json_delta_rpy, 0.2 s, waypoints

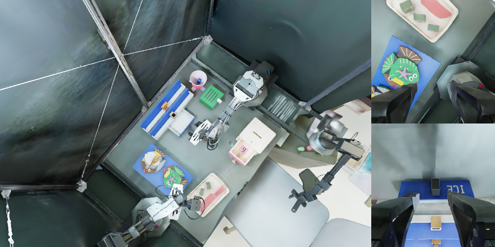R 124 -57 60, 50 0 -87, 2 100 1, 41. L -44 296 232, -1 0 -100, -51 86 0, 52. Camera -40 195 1511, 14 -17 -97, -78 -62 -1

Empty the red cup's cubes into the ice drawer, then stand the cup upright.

{"right": {"position": {"x": 6.6, "y": -24.2, "z": 39.8}, "rotation": {"roll": -0.9, "pitch": -1.6, "yaw": -5.3}, "grip": 0.60}, "left": {"position": {"x": 0.0, "y": -0.2, "z": 0.2}, "rotation": {"roll": -0.1, "pitch": 0.0, "yaw": 0.0}, "grip": 0.86}}
